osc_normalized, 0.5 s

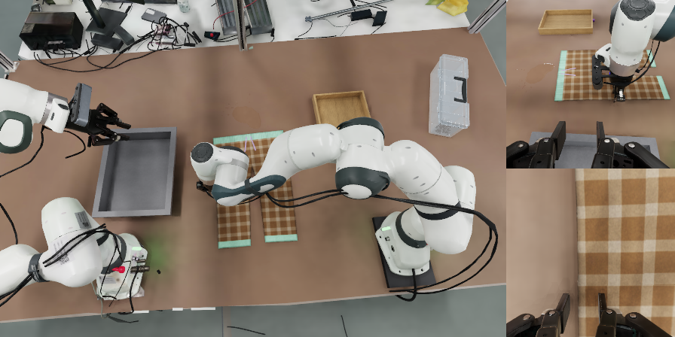R 222 159 23, -1 -1 -100, 1 -100 1, 36. L 328 405 354, 0 -71 -71, -100 0 0, 37. Camera -183 30 1201, 38 -2 -92, -8 -100 -1

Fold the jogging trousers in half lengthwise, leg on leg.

[0.000, 0.001, -0.040, 0.010, 0.000, -0.010, 1.00, 0.000, 0.000, 0.000, 0.000, 0.000, 0.000, 0.19]
